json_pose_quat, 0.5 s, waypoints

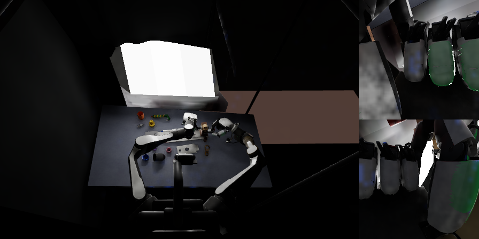R 499 -221 83, -23 92 -31, -96 -26 -9, 14, tips 30 93 68, 32 53 72, 19 75 5, 35 73 -7, 50 72 -24. L 518 -67 89, 3 -49 -87, 100 7 -1, 18, tips 39 -99 65, 37 -56 68, 19 -76 8, 34 -74 -5, 46 -74 -24. Camera -182 24 1294, 54 -1 -84, 0 -100 1
{"right": {"position": [0.499, -0.221, 0.083], "rotation": [0.382, -0.659, 0.471, 0.444], "gripper": 0.014, "thumb": [0.030, 0.093, 0.068], "index": [0.032, 0.053, 0.072], "middle": [0.019, 0.075, 0.005], "ring": [0.035, 0.073, -0.007], "little": [0.050, 0.072, -0.024]}, "left": {"position": [0.518, -0.067, 0.089], "rotation": [0.182, 0.658, 0.709, -0.175], "gripper": 0.018, "thumb": [0.039, -0.099, 0.065], "index": [0.037, -0.056, 0.068], "middle": [0.019, -0.076, 0.008], "ring": [0.034, -0.074, -0.005], "little": [0.046, -0.074, -0.024]}}

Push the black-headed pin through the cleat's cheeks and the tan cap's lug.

{"right": {"position": [0.507, -0.235, 0.090], "rotation": [0.384, -0.663, 0.482, 0.425], "gripper": 0.000, "thumb": [0.030, 0.094, 0.068]}, "left": {"gripper": 0.000, "index": [0.037, -0.055, 0.068]}}
